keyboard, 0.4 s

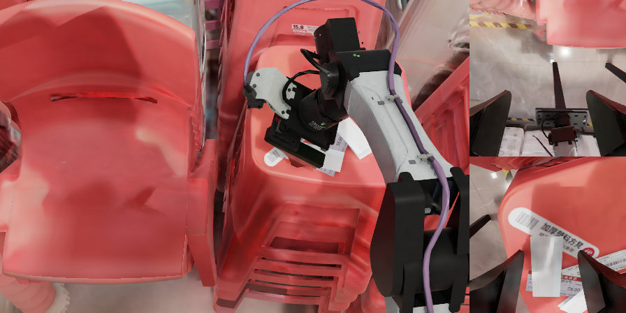R 152 832 469, -40 91 15, 26 -4 96, 63. L -313 591 266, -3 89 46, 100 2 4, 87. Camera 928, 5 88 47, 100 -6 0

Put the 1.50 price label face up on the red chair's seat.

R> f9 s1 k1 l1 x1
